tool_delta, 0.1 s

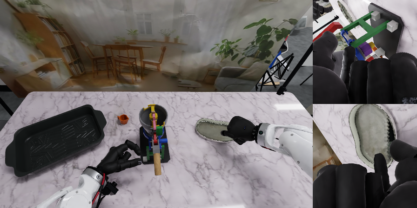R 327 631 393, 3 99 10, 62 6 -78, 19, tips -14 -134 184, 0 -163 192, -24 -135 99, -2 -129 88, 10 -129 84. L -57 570 272, 99 2 10, -10 36 93, 20, tips -11 142 196, 0 163 186, -23 135 90, -9 132 79, 7 126 76. Camera 705, 0 73 68, 100 -1 0

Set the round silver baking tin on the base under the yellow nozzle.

R505503506499506498503t500500500i500500500r500500500 L500500500500500500504t501501500i500499500
